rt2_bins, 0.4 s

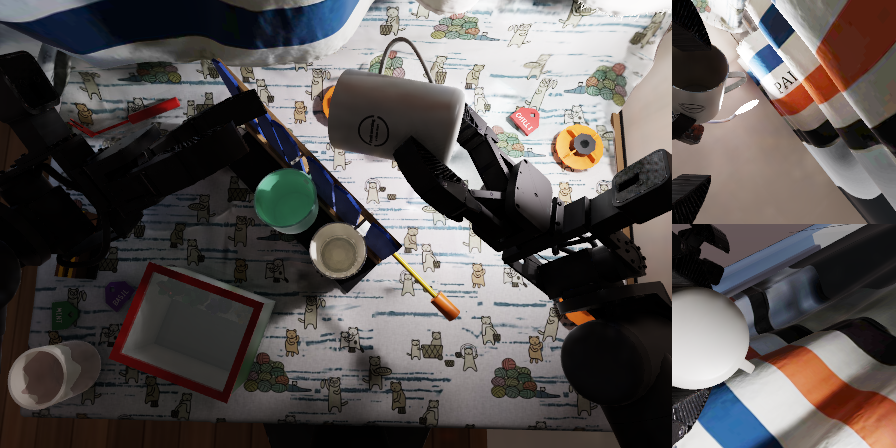R 315 -47 315, 55 79 28, 78 -37 -51, 78. L 307 97 352, 34 -91 23, -63 -4 78, 103. Camera 157 24 691, 15 2 -99, 2 -100 -1

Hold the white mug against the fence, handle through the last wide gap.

0 130 142 142 160 118 142 167 128 128 127 129 128 128 6
